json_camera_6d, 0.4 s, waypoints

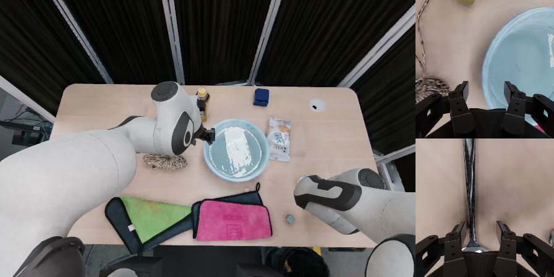R 411 229 868, -1 37 93, -68 68 -28, 43. L -22 12 828, 25 39 89, 97 -3 -26, 52. Camera 912, 1 -37 -93
{"right": {"position": [0.411, 0.229, 0.868], "rotation": [0.737, 0.629, -0.248, -0.676, 0.682, -0.279], "gripper": 0.043}, "left": {"position": [-0.022, 0.012, 0.828], "rotation": [0.072, -0.922, 0.381, 0.966, -0.031, -0.258], "gripper": 0.052}}

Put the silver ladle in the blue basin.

{"right": {"position": [0.452, 0.243, 0.832], "rotation": [0.744, 0.623, -0.241, -0.668, 0.688, -0.284], "gripper": 0.043}, "left": {"position": [-0.022, 0.012, 0.828], "rotation": [0.083, -0.923, 0.377, 0.966, -0.019, -0.259], "gripper": 0.052}}
